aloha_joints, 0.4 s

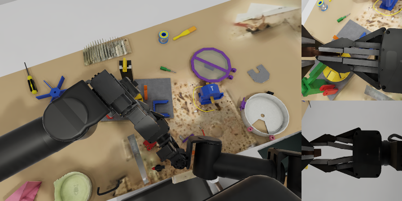R joints 0 -29 54 -109 10 -8 -45, 385 -7 220, 92 28 28, 20 -94 29, 7. L joints -82 39 -91 -121 -27 13 -74, 421 7 238, 34 -21 -92, -27 91 -31, 29. Camera 167 39 822, 33 -14 -93, -38 -92 0
[-1.430, 0.676, -1.582, -2.109, -0.480, 0.230, -1.287, 0.27, -0.006, -0.502, 0.940, -1.899, 0.173, -0.141, -0.792, 0.07]

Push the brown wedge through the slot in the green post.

[-1.462, 0.708, -1.542, -2.177, -0.438, 0.246, -1.338, 0.27, -0.006, -0.502, 0.940, -1.899, 0.173, -0.141, -0.792, 0.00]
